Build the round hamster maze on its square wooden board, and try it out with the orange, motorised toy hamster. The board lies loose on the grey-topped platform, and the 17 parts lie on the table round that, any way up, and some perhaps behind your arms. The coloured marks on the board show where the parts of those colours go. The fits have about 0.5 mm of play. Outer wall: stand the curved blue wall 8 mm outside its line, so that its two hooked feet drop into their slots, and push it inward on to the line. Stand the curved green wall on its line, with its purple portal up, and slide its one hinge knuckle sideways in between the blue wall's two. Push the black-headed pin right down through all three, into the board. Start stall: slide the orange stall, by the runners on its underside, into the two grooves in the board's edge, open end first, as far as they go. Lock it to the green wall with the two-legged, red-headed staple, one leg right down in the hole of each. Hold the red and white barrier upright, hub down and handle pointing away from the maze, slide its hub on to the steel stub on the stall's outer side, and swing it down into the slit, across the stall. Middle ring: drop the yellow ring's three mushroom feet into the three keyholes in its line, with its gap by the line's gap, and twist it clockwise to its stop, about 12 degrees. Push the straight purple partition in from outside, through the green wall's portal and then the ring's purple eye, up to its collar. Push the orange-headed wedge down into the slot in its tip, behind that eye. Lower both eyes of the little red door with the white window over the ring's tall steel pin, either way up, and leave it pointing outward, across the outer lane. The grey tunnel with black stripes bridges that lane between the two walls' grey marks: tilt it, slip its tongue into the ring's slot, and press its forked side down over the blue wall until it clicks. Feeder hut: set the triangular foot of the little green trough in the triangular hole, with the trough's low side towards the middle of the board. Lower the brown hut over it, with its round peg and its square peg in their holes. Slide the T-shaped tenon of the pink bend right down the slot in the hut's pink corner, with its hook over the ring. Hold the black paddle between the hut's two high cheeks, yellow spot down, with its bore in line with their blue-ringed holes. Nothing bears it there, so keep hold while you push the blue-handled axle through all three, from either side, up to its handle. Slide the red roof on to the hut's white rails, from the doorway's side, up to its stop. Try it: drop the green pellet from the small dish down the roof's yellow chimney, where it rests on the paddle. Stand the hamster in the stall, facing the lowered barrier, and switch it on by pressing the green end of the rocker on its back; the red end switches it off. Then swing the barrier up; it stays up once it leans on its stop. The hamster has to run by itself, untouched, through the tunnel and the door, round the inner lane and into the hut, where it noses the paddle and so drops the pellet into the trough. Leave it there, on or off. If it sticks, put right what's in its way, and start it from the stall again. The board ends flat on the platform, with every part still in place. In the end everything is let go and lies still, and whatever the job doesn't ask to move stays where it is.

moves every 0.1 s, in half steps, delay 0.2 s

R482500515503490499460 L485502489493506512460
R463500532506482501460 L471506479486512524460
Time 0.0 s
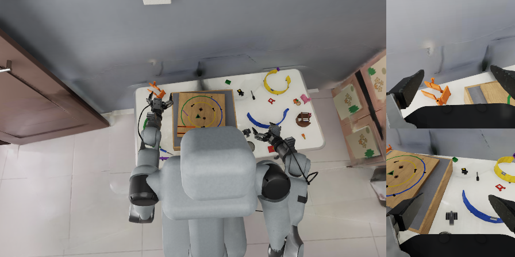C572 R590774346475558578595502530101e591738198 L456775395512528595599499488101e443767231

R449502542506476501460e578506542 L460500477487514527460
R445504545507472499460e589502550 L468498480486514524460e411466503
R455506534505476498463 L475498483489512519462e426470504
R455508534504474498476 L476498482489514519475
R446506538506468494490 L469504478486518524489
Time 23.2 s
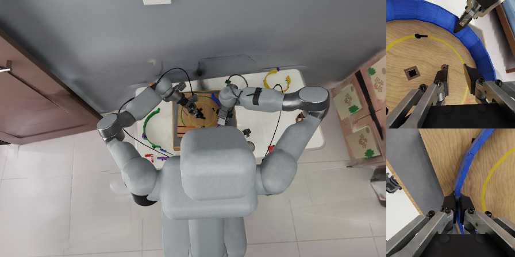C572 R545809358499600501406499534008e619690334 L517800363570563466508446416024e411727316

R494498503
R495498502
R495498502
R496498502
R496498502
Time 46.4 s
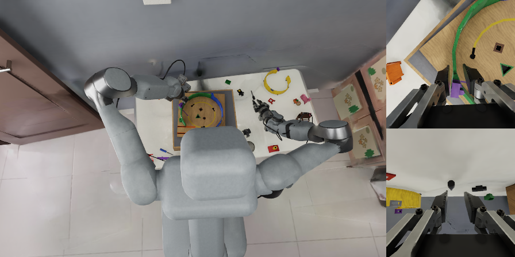C572 R604827404480557580402495479030e642703304 L488797388518597519580497440022e430655333

R508512502502500497500e498514495 L499504502
R506506501e502510492
R504502500
R506500501
R504500500
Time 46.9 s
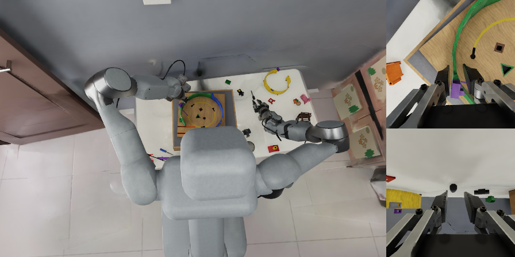C572 R604829405481555581402498479030e641706304 L488798388518597519580497440022e430655333

hold
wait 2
R501502503
R501506507498502499500
R499508511
R495506513497500501500
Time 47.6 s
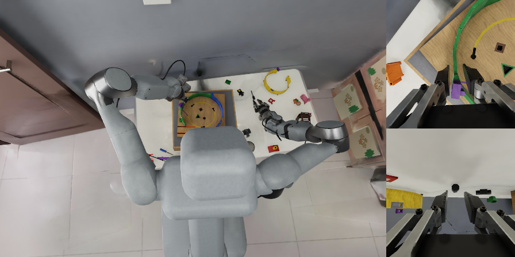C572 R606830406482555581402499480030e641706305 L488798389518597519580497440022e430655333

R496508511
R496506511
R495504513
R496506511
R495504509
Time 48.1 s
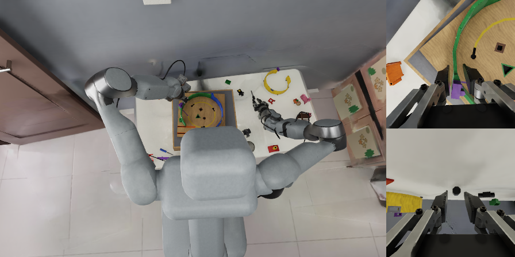C572 R605832408483557581402498480030e640708306 L488798389518597519580497440022e430655333

R495504509e498512496
R496504511e497514498
R496504511
R495504509
R495506504
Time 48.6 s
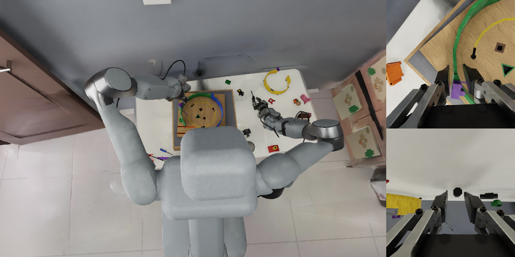C572 R605833411483557581402498480030e639709307 L488798389518597519580497440022e430655333

R497506501
R496506500
R495506502
R495506502
R497506501
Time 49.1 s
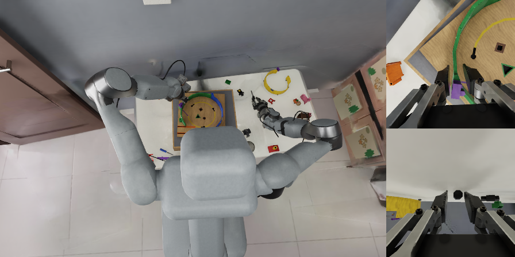C572 R605834412483557581402499480030e638710308 L488798389518597519580497440022e430655333

R497506498
R497506498
R500500500
hold
hold
hold
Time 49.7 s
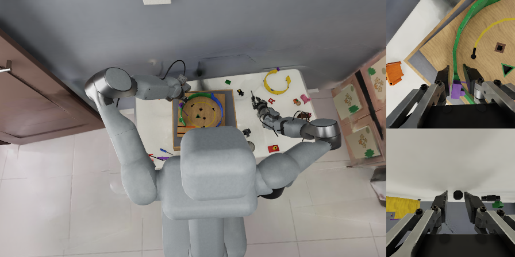C572 R605834412483556581402498480030e638711308 L488798389518597519580497440022e430655333

hold
R498500499500500500470
R498500499500500500470
R500500500500500500481
R500500500500500500487
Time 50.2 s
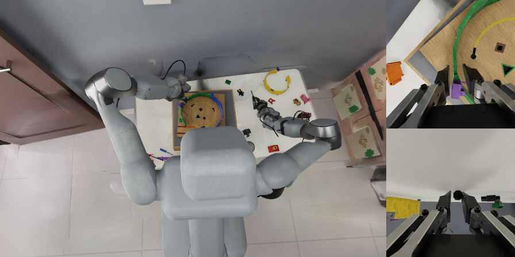C572 R605834412483557581402498480017e638711308 L488798389518597519580497440022e430655333

R500500500500500500487
R500500500500500500487
R498478499498502503490
R496454500493502508490
R485434503486504517490
R474424506480506523490
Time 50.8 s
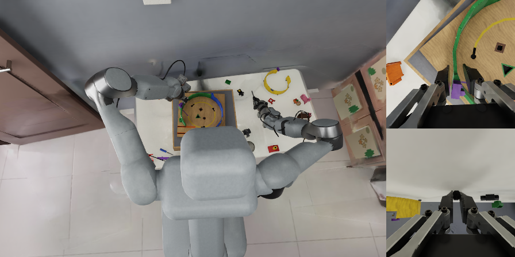C572 R605832411482558579402497481014e639709307 L488798389518597519580497440022e430655333

R468418507477508524490
R467420506475510525490
R464416507476510526490
R464412507477510524490
R468416507477512521490
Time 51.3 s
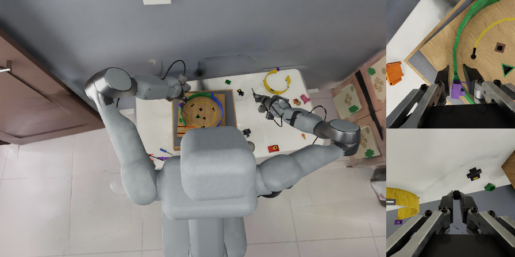C572 R599816409475571565404474493013e645698300 L488798389518597519580497440022e430655333

R468418507476512518490
R467422506476512518490
R464422507476514518490
R458426506473516515490
R450426506474516513490
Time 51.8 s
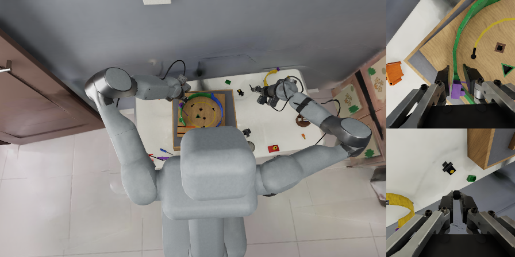C572 R590798407468581549411456514013e646692299 L488798389518597519580497440022e430655333

R444434505474514513490
R445446503474514513490
R439460502474516510490
R436470500472516509490
R457482503485510506490
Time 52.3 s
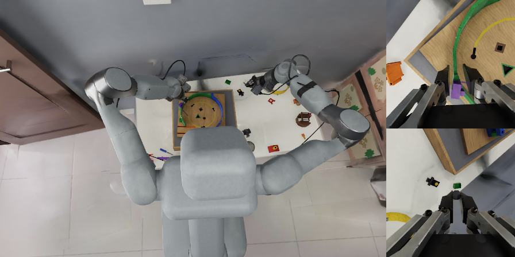C572 R576783405462587531421452539013e642688307 L488798389518597519580497440022e430655333

R461492503485512503490e476486535
R444498494474516506490e464488548
R452496500482508504490
R461498501482510504490
R447500496473518503490
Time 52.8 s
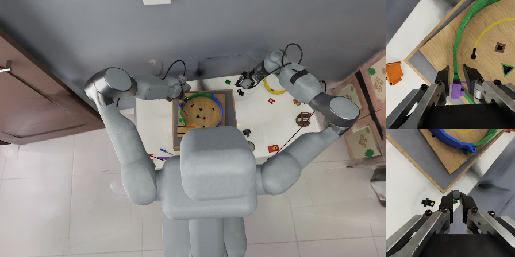C572 R561779403459590517430457557013e635686319 L488798389518597519580497440022e430655333

R457502499483510502490
R459502500483508502490
R447502496474514501490
R450500499481510501490
R454500499479512500490
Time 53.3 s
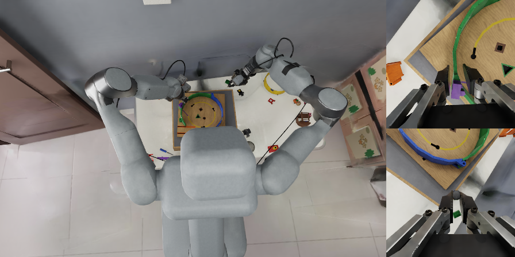C572 R549779401458591503438469572013e626686328 L488798389518597519580497440022e430655333

R449502497473516499490
R453500498482508499490
R468502500484508500490
R470504499482510499490
R463504497482508499490e455494527
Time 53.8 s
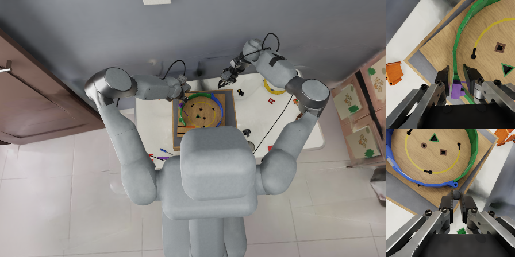C572 R536778399457590490446483582013e615688337 L488798389518597519580497440022e430655333

R470502499487508499490e459488523
R491510504493506496490
R495514502495504497490
R494514499494502499490
R494514499
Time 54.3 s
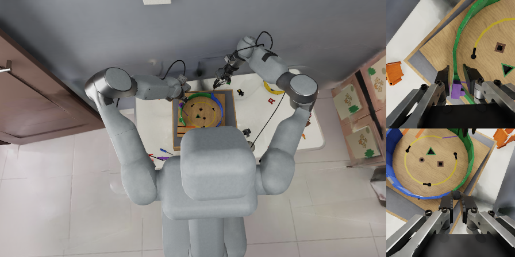C572 R529779399456588482451493587013e606687342 L488798389518597519580497440022e430655333

R495514502496502500490e481494510
R492512498e479492509
R497514501498502496490
R499506502
R497502501
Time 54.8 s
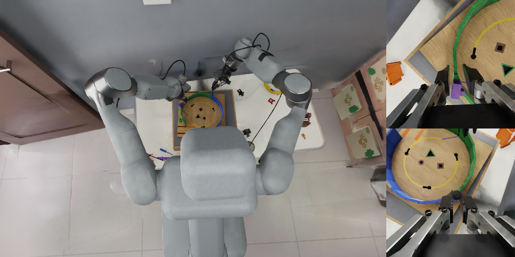C572 R527783398456587479452497588014e603688344 L488798389518597519580497440022e430655333

hold
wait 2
Re484474507
Re471448511
R510500503e461438512
R513502505e457440510
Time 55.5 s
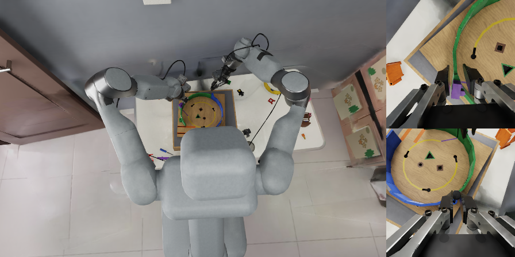C572 R526783398455587478453498588014e600685345 L488798389518597519580497440022e430655333

R512504502e466460508
R512504502
R505500503
hold
hold
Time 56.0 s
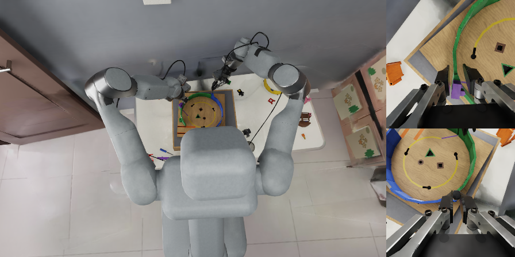C572 R527783398457588479453498588014e593675346 L488798389518597519580497440022e430655333

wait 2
R502502501497500501508
R502508501
R502512501
R501510498
R500508500
R500506500
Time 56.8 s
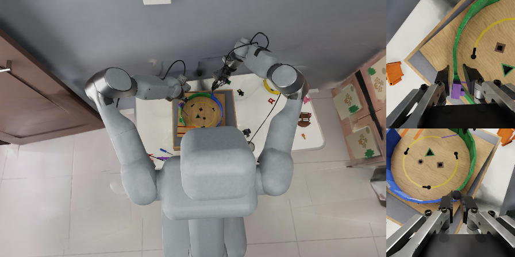C572 R527784398456587478453499588014e592676347 L488798389518597519580497440022e430655333

R500506500
R500506500
R500508500
R500508500
R500510500
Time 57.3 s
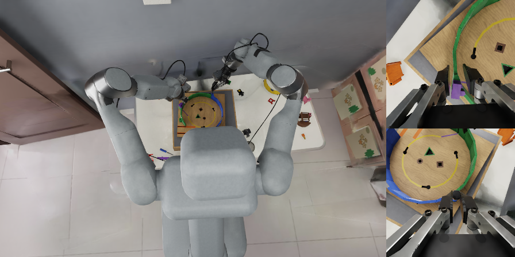C572 R527785398456587478453499588014e592677347 L488798389518597519580497440022e430655333

R499514497
R499514497
R498514499e488504505
R500514500e486504504
R502512501
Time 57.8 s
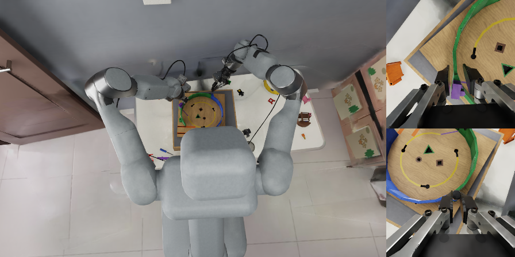C572 R527788398456587478453499588014e592678347 L488798389518597519580497440022e430655333

R501514498
R501518498
R501518498
R501520498
R501522498
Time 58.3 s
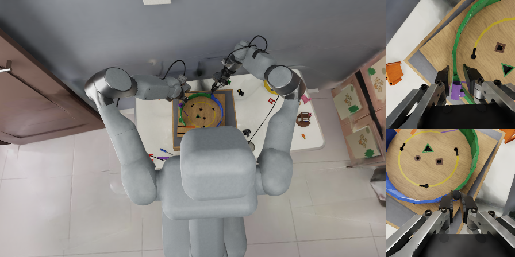C572 R527790398456587478453499588014e590679348 L488798389518597519580497440022e430655333

R501520498
R501520498
R501522498
R500500500
R500500500
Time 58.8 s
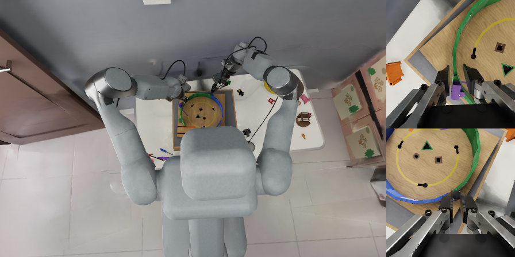C572 R527792398456587477453499588014e590680348 L488798389518597519580497440022e430655333

hold
hold
hold
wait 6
R500500500499500502517
R500500500499500502517
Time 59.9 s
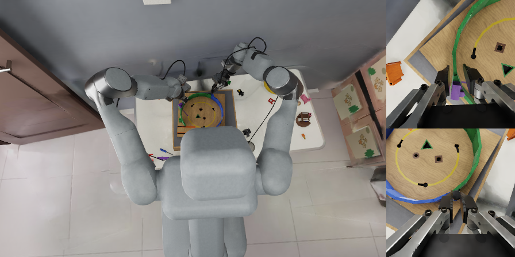C572 R527793398456587477453499588014e590681348 L488798389518597519580497440022e430655333

R501500498500500500512
R502502497
R502502497
R503502499
R503502499
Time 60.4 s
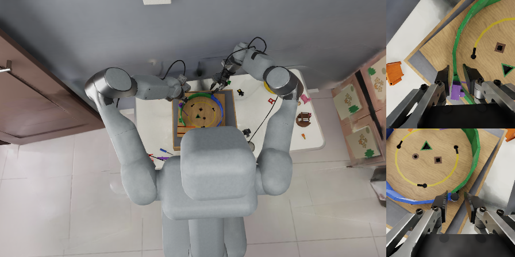C572 R527792398456587478453499588030e590681348 L488798389518597519580497440022e430655333

R504502498
R504502498
R503502499
R503504499
R504504498
R502502497
hold
R504504498
R503502499
R503502499
R503502499
R503502499
R503504499
R504504498
R502502497
R502502497
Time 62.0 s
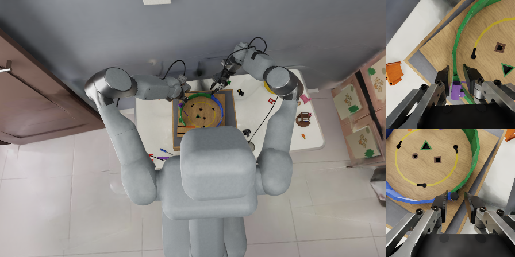C572 R527792399456587478453499588030e590680348 L488798389518597519580497440022e430655333

R502502497
R502502497
R501502498
R503502499
R503502499
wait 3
R506494501
R511486501
R517470510
R521458512
R521460503502500504500
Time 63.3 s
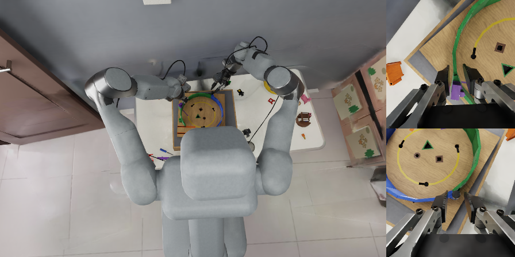C572 R529791399456587477453499588030e591679348 L488798389518597519580497440022e430655333

R521464491505500507500
R523480460506500510495
R522492437506500510495
R518498432503498511495
R514498430505498512495
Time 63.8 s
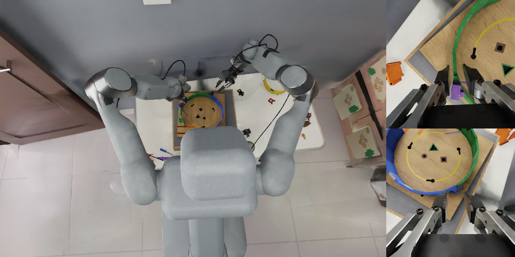C572 R535783396452586482454493588028e601672343 L488798389518597519580497440022e430655333

R519498430507500513495
R521498427505498512495
R516504426505498512495
R515508428507500513495
R517512429505500512495
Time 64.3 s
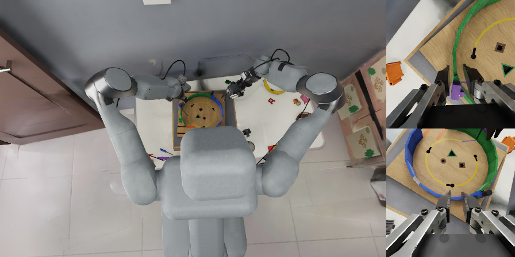C572 R541783380444582486455483588020e618667332 L488798389518597519580497440022e430655333

R513524436505500512495
R511538444507500513495
R514544446505502512495e543540460
R509546455503502511495e537544468
R500540468505500512495
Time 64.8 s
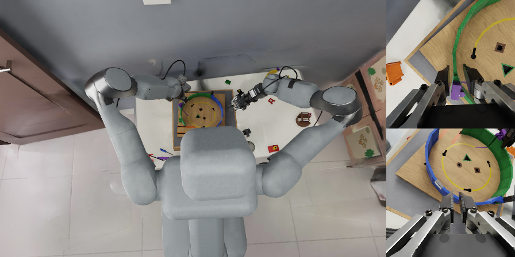C572 R546790366436576492457473586012e631670321 L488798389518597519580497440022e430655333

R498534476504500509495
R500530479503502506495
R500522484
R493516487501500503500
R488512493e506522494
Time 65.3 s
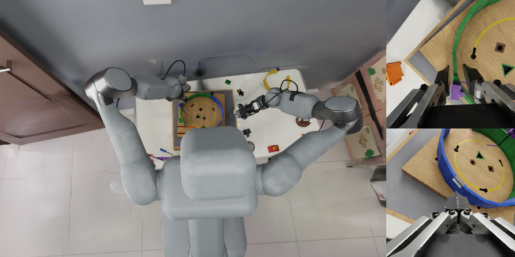C572 R548799359430572496460466585000e636679316 L488798389518597519580497440022e430655333

R487512495501500503500e506524494
R489510499502500504508
R492510498
R492508498
R489508499
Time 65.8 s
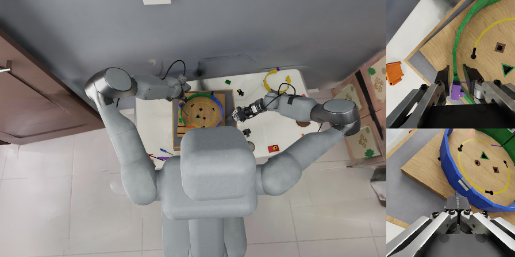C572 R546803357429571497461465585000e637682316 L488798389518597519580497440022e430655333

R493504501
Re506510494
Re506508494
hold
hold
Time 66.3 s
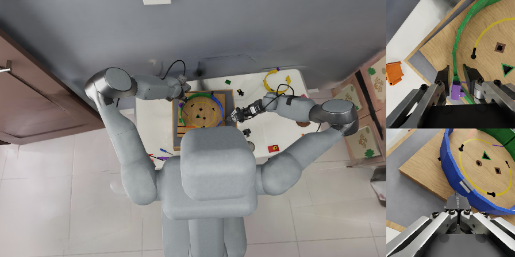C572 R545804357429570497460464585000e637684316 L488798389518597519580497440022e430655333

hold
R496500502
R492498502
R489498503
R486496504
R486496504
R487498502e503510495
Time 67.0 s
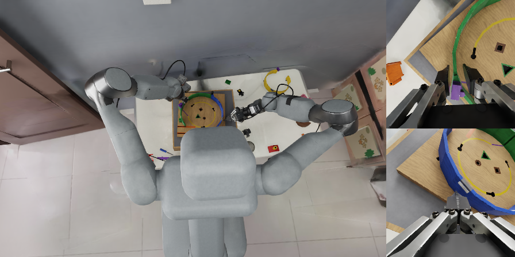C572 R544804358429571497461464585000e637684316 L488798389518597519580497440022e430655333

R488498500e506512494
R491500500
R493498501
R493498501
R493496501
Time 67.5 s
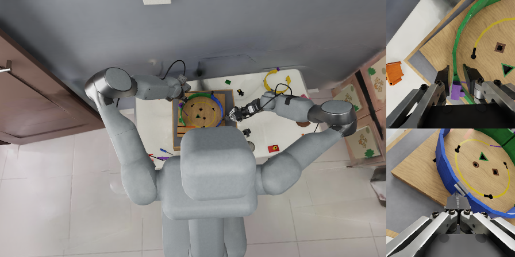C572 R542804358429571497461464585000e637686316 L488798389518597519580497440022e430655333

R493496501
R493496501
R493496501
R493496501
R496496500
R496498500
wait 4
R504498498 L489486503502508504500
R512498495 L479472509503516506500
R523488497 L463478521503524511500
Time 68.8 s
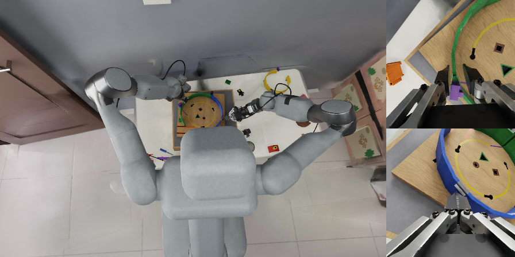C572 R542804358429571497460464585000e637686316 L488797389517597519579498439022e430655333

R536478502 L450490531506530515500
R530484501 L443498539506532515500
R519494499 L445498540506532515500
R512498495e511508485 L446498543506532515500
R514498499e512508484 L447498541504532514500
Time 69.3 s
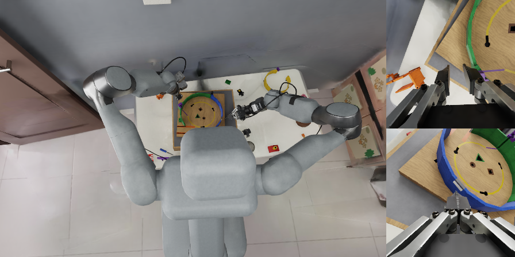C572 R545800359429570497461463584000e639684312 L479794394512597519560508420022e431651332

R514500499 L446498543503532515500
R515500497 L444498542505532516500
R515498497 L447500541504532514500
R514496499 L445506536501532514500e494520506
R516494500 L446510538503532515500e492526509
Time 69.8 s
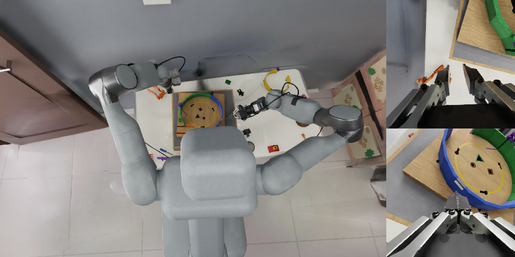C572 R547798358429570497461464585000e641685310 L466794404506598519530517406022e436651333

R517494498 L453514538502530513500
R517496498 L452522537499530513500
R515496497e510508483 L450528536498532515500
R508502498e507510488 L452536532500532516500e498548515
R501510498 L456542528500532516500e494554515
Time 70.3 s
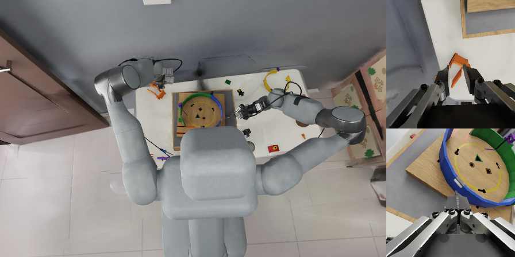C572 R549796359429570497461464584000e642684308 L454797413499598519498519402022e438657336

R500514496 L471550523498532512500
R501512498 L474550522498532512500
R503510499 L480532514500518509500
R504508500 L478526511498514508500e491534504
R505510498 L483528513498520508500e489538503
